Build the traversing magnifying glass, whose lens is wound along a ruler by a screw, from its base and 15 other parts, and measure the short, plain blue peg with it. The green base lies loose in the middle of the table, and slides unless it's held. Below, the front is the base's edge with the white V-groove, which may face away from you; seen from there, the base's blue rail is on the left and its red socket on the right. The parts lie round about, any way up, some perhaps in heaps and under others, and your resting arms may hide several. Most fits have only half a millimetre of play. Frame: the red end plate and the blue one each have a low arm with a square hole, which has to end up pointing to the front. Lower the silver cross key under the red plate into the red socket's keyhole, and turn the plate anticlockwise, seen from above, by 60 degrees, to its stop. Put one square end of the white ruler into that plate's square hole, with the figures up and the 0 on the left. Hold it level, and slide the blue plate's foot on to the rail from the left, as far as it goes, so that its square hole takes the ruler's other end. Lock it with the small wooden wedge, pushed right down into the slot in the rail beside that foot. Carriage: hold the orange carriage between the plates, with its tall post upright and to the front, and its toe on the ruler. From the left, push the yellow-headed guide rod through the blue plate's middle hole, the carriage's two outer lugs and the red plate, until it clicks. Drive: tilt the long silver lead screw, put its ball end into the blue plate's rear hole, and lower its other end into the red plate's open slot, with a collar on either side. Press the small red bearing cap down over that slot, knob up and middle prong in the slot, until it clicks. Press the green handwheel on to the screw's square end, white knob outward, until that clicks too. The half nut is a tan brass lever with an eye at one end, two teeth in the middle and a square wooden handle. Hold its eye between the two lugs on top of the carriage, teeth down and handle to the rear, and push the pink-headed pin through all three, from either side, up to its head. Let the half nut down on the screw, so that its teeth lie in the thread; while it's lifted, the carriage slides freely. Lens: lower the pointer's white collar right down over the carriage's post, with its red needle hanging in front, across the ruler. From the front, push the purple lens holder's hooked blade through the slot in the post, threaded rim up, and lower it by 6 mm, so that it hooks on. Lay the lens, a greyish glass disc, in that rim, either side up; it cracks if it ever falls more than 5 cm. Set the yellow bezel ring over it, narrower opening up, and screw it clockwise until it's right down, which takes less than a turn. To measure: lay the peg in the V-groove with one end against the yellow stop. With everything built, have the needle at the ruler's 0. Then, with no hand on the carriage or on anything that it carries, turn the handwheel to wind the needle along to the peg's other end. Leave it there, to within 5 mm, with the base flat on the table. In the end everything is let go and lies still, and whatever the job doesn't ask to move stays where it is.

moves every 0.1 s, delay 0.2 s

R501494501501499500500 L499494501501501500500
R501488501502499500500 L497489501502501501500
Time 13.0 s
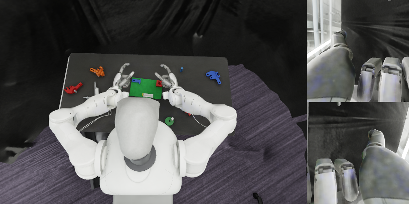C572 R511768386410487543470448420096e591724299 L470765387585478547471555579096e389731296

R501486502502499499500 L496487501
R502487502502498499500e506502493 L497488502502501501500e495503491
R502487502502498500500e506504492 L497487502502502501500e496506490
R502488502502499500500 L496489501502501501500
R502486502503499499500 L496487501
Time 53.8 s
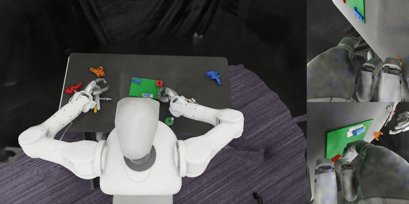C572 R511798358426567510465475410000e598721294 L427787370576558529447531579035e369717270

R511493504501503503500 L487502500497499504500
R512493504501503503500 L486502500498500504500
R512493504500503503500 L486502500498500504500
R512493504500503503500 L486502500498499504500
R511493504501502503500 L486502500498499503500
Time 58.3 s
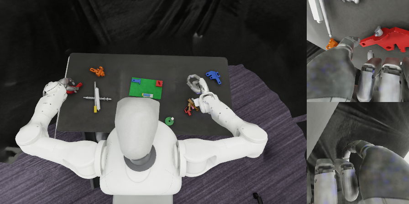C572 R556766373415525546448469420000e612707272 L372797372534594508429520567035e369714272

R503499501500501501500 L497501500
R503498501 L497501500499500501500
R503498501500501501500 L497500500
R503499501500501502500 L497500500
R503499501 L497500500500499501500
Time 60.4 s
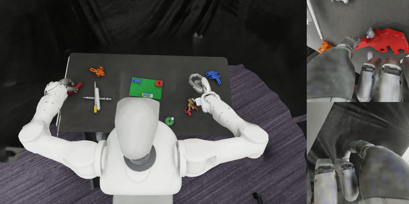C572 R559764374415522548447467422000e612706271 L369802372531595506427520566035e370716275

L501504500
L500503500
L500503501
L501504501
L501504500
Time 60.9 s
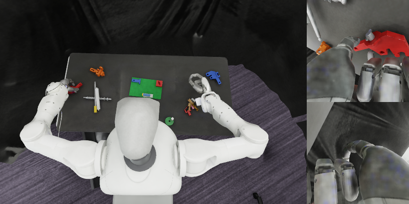C572 R559764374415522548447467422000e612706271 L370804373531595506427520566035e370717276

L501503500
L501503500
L500502500
L500503500
L501503501
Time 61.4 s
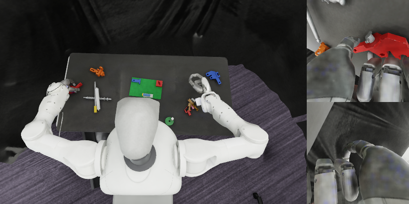C572 R559764374415522548447467422000e612706271 L370806373531595506427520566035e371717277

L501502501
L500502500
L500503500
L500502500
hold
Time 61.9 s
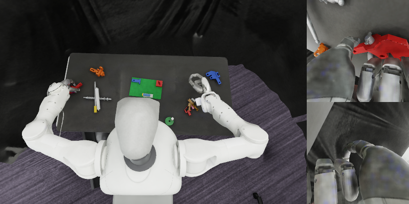C572 R559764374415522548447467422000e612706271 L370807373531595506427520566035e371718277

hold
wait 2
L500501500501500500465
L500501500501500500465
L500500500500500500485
L500500500500500500485
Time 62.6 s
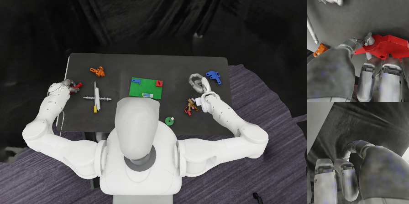C572 R559764374415522548447467422000e612706271 L370807373531595507427519566017e371718277

L500500500500500500485
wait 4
R500500500500500500528 L500494500
R500500500500500500528 L500488500
R500500500500500500519 L500485500
L500485500
